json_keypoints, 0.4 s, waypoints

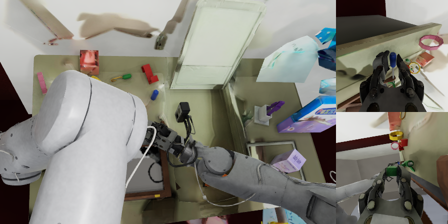R 428 54 75, 57 82 -11, -15 -2 -99, 28. L 433 317 23, 50 -4 -86, 86 3 50, 18. Camera 157 193 866, 35 -26 -90, -10 -97 24
{"right": {"points": [359.7, -44.1, 87.7, 431.6, 54.3, 98.5, 424.3, 53.2, 51.5]}, "left": {"points": [372.8, 322.0, 126.1, 449.7, 317.3, 32.1, 416.9, 316.2, 13.0]}}

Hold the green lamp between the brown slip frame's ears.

{"right": {"points": [359.9, -43.4, 88.3, 433.2, 55.2, 108.4, 422.9, 53.9, 42.9]}, "left": {"points": [373.6, 322.3, 125.8, 442.6, 316.9, 27.2, 425.3, 316.5, 17.2]}}
